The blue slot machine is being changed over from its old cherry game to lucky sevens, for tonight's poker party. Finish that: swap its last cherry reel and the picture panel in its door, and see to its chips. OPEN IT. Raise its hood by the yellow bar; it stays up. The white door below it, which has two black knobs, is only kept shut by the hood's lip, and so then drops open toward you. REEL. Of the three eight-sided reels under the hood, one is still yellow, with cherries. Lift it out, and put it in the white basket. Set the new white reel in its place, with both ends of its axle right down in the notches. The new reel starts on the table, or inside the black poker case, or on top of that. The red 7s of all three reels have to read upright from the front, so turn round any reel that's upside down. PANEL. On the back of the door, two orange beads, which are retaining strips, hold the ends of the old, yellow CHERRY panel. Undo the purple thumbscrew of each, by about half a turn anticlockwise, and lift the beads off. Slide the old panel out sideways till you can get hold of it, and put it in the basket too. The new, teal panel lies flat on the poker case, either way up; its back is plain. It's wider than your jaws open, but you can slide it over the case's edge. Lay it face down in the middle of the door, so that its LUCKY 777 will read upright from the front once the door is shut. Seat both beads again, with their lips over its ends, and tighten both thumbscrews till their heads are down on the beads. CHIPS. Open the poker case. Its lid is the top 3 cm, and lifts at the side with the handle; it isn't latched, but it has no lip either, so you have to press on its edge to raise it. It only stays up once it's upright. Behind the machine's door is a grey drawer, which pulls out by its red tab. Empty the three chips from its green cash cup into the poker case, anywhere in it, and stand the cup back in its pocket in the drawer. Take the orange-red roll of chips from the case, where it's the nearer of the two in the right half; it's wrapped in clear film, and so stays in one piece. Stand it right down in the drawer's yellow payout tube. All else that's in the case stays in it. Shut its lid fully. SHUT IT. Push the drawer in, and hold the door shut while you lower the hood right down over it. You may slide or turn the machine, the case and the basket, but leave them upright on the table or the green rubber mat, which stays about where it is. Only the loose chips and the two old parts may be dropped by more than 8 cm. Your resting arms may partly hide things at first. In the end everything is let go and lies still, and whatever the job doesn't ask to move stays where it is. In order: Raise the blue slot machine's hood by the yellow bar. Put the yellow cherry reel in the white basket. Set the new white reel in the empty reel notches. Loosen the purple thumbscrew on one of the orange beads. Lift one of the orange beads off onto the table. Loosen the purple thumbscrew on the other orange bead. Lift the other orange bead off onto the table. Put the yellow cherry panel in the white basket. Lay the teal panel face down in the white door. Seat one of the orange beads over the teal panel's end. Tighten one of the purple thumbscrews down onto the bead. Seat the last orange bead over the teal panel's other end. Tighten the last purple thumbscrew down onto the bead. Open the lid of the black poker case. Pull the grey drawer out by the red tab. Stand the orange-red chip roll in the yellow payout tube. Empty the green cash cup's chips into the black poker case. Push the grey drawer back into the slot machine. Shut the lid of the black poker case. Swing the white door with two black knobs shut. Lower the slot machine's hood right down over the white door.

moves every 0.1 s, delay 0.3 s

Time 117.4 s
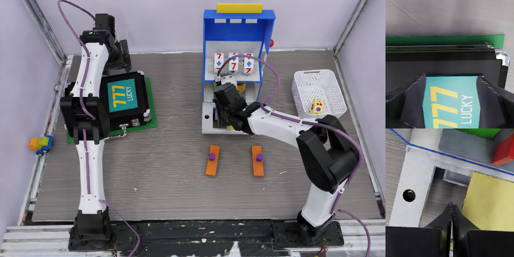C561 R520723388484572568598501522000 L426717432490587548598500519065

R503500500
hold
hold
hold
R502491497498500499500
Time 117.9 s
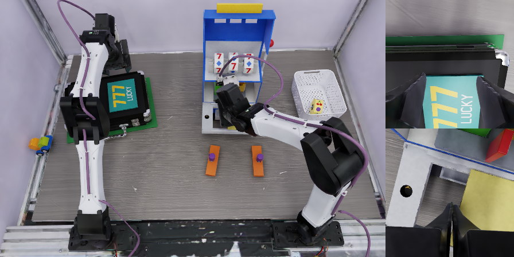C561 R521722388484571568597500523000 L426716432490587548598500519065

R503481495496500498500
R501473495497500502500
R497465499499500506500
R501466495499501515508
R507471489497501523508
R524476477494503532514
